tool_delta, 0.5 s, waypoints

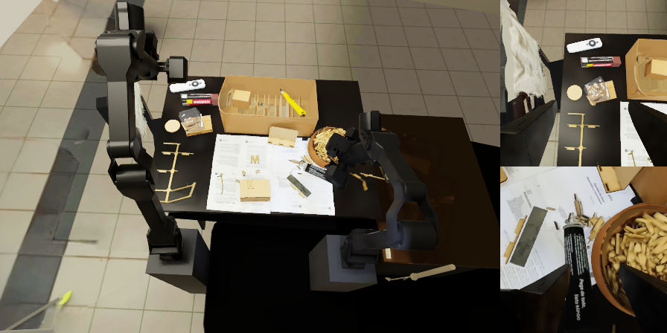R 269 846 458, -37 88 29, 49 -8 87, 45. L -243 601 583, 0 84 55, 100 0 -1, 67. Camera 934, 1 89 46, 100 -1 0

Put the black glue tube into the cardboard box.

R476473509500500499501 L500500500501499500499
